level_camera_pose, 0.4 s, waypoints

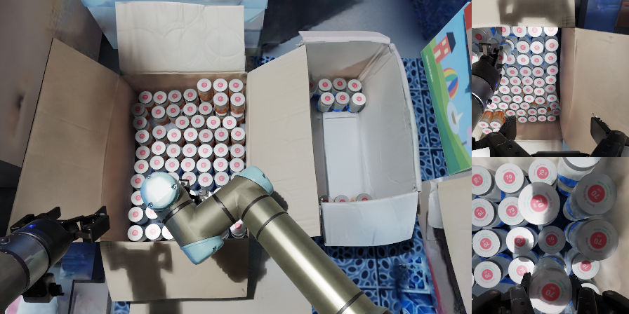R -151 918 106, 0 100 0, -11 0 -99, 47. L -309 632 68, 1 88 48, -100 1 1, 88. Camera 1073, 0 96 27, 100 1 0
R462729276500600500489500401047 L423658267501588548400501501088

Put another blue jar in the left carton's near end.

R462731276500600500489500401007
